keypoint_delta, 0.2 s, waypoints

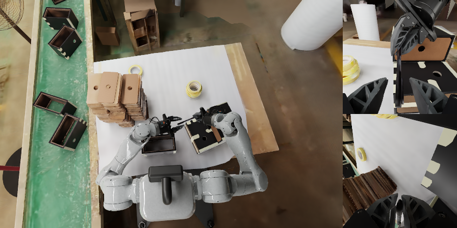R 141 1071 345, -61 70 36, 39 66 -64, 8. L 64 1079 314, 89 34 32, 34 0 -94, 34. Camera 1278, 0 95 32, 100 0 0

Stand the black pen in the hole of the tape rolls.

R500500500503506494497495505 L490496496501499496497499505
